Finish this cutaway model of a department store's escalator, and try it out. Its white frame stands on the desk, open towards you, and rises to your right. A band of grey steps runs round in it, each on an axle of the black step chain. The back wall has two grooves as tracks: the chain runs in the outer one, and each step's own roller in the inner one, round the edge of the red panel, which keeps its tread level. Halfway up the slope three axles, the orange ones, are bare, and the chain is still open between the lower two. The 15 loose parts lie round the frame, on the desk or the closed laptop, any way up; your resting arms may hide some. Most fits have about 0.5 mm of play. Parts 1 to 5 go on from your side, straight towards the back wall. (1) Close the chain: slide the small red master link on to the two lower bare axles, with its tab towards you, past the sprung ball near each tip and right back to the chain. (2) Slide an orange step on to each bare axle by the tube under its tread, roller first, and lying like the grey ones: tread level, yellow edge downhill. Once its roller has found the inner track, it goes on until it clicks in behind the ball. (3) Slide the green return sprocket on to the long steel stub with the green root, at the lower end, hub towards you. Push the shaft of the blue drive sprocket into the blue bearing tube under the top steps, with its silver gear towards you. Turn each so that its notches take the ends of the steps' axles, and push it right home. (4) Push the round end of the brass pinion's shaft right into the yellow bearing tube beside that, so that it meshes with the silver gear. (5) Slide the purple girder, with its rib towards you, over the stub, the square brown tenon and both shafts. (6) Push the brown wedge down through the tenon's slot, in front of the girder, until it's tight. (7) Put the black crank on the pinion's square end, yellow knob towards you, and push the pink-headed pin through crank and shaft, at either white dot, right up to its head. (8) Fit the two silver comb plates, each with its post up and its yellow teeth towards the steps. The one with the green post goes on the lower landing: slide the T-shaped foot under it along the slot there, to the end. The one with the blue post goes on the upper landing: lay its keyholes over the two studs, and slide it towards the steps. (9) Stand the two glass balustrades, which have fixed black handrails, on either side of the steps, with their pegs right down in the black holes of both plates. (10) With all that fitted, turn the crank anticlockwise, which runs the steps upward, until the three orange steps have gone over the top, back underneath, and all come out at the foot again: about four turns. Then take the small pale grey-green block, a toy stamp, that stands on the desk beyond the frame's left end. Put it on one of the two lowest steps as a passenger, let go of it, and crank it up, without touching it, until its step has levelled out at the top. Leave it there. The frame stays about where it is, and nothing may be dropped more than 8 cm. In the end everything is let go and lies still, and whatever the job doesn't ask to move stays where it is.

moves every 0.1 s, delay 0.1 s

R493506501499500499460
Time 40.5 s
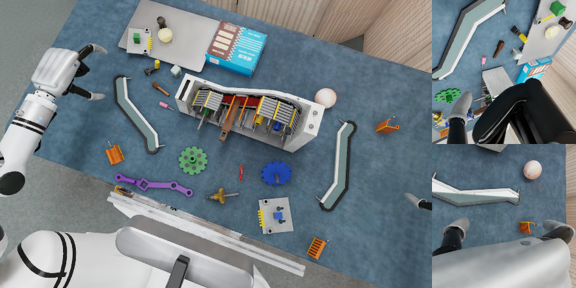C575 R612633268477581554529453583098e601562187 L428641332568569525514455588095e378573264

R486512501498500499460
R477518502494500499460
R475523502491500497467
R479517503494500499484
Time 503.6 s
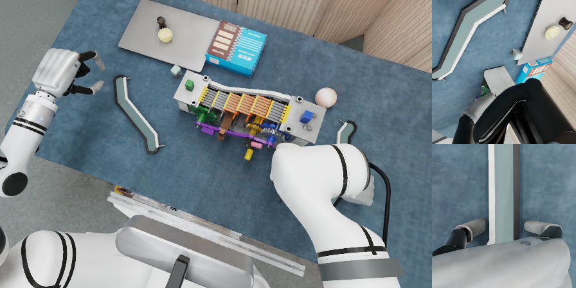C575 R595685273507594534598499482052e536580263 L428641332568569525513455588026e390574282

R499503500500500501493
R499503500
R499503500
R499502501500500500460
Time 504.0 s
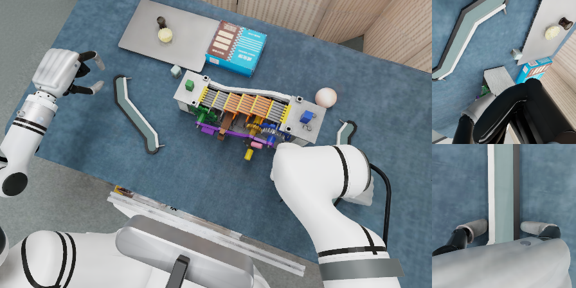C575 R595685273506594534598500482044e536581262 L428641332568569525513455588026e390574282

R499501500500500500460
R499501500500500500465
R499501500500500500465
R499501500500500500465
hold
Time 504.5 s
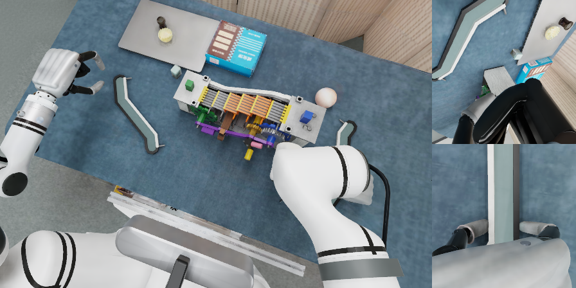C575 R595685274507594534598500482040e536580263 L428641332568569525513455588026e391573282

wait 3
R499491500 L499494508498500500495
R499481500 L497489516496500500495
R508468507501497500490 L494480528494499500500
R515462513501495500490 L492476534492499500500
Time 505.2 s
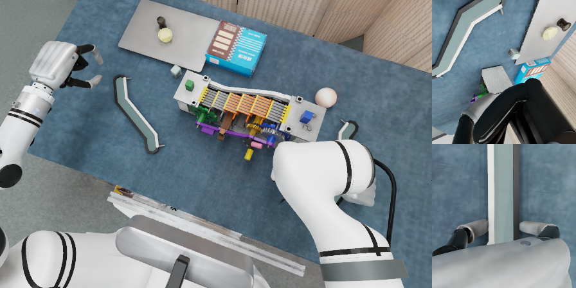C575 R595679273505594533599501483041e536574264 L427638337569569521512461591026e392564284

R525458520501492499490 L491470541491499501500
R530459524502490499490 L492469543489499501500
R533458525502490499490 L501466540487498502500
R532458525502490500490 L509465536484498502500
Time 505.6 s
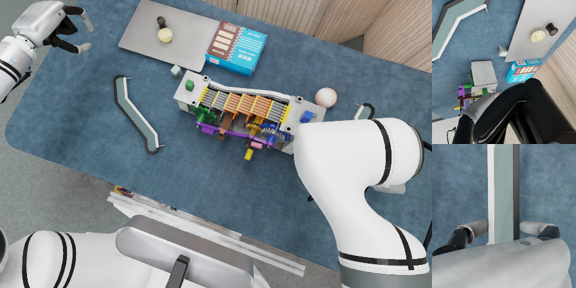C575 R606663282501594535600501495041e539560265 L424626354569571511509476597026e399543284

R527463523502491499490 L519470524485499501500
R523469519501492499490 L520478514488499502500e513467485
R520473517501492500490e514478494 L523483507488499501500e510476486
R514482510501496499490 L514489505494499501500
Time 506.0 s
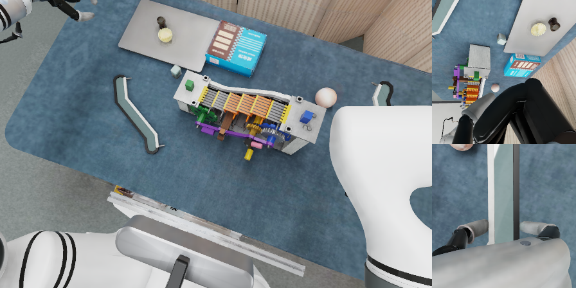C575 R614652290497593537600501506041e543551264 L431617360570571499507495600026e406527280

R513482509501496499490 L518489502494500501500
R516477513501494499490 L525489498489499499500
R522470516501493498490 L533483500489500500500
R513482510500495499490 L519490500494500501500
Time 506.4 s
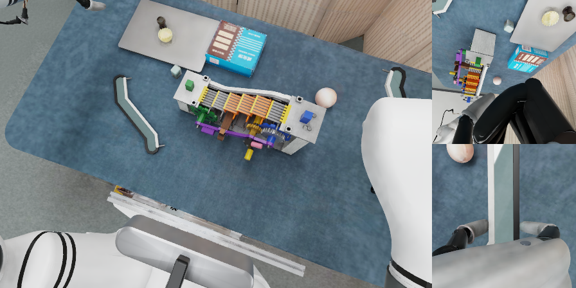C575 R621642295495593537599499515041e547544261 L442611361572569489505510599026e409521277

R512482512501495499490 L519492498494500501500
R515478516501492499490 L525491494490499501500
R521471520502490498490 L533486494490500501500
R513482512501494499490 L518491497494500500500
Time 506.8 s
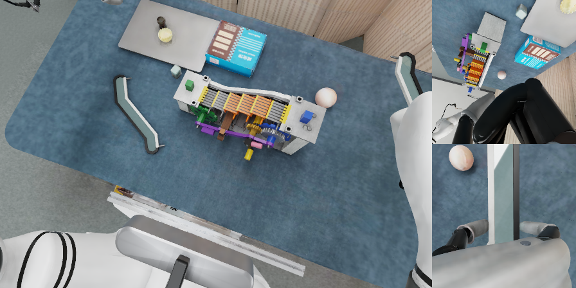C575 R626634302491592538597498526041e551539259 L452607360570569482505521598026e409520276

R511484513501494499490 L520493494493498499500
R512481519502490499490 L526494490491498500500e515495504
R516474523503488497490 L537488489491500499500
R512478521502488497490 L534489487491499499500
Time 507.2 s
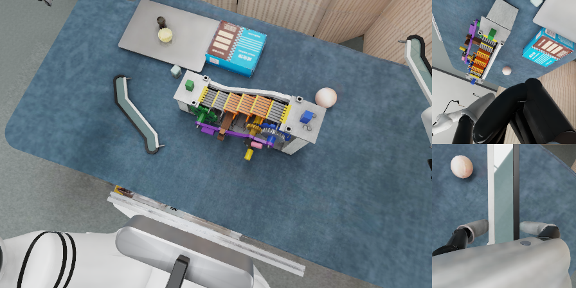C575 R630627309488592538593496538041e557535255 L462603357572565476503532595026e411520277

R509480521502488497490 L533491484492499500500
R508481521502488497490 L534491484492500500500
R505484520502488497490 L532492483493500500500
R502486519503488497490 L532492482493499500500
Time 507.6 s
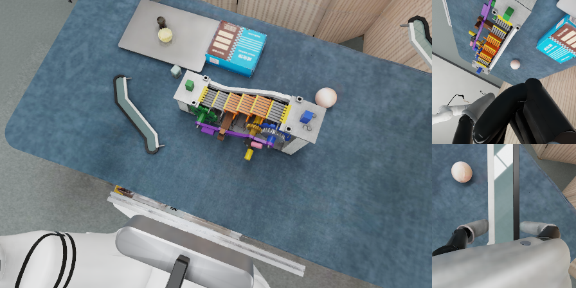C575 R632621317485591538584492553041e566533250 L475600352573561470502542591026e417519279

R501487518503488497490 L532492481494500500500
R501487517503488496490 L530492481494500500500
R498489517503488496490 L530493479494500500500
R497491516503488496490 L531493479495500500500
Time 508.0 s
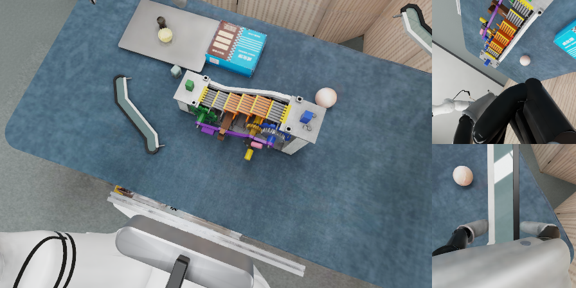C575 R631617324481590538573487567041e574533245 L487596345574558466501550587026e424518280

R495491515503488495490 L531493478495500500500
R494492514504489495490 L531492478495500500500
R492493514504489496490 L530493478495500500500
R491494512504488495490 L530493478496500500500e522496496
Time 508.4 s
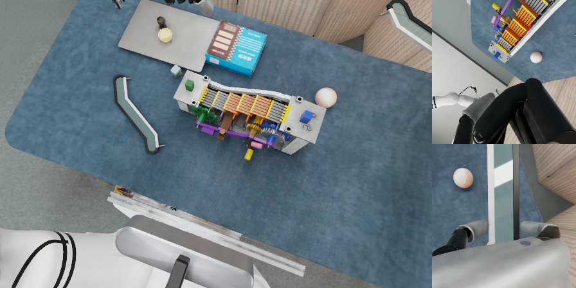C575 R627615330479590539560480577041e580535242 L500593337574555463501555583026e432517280

R490494511504488494490 L530494478496500500500e523496495
R489495511504489495490 L530493478495500500500
R486495511504488495490 L529494478495500500500
R483495509504487494490 L529494478495500500500
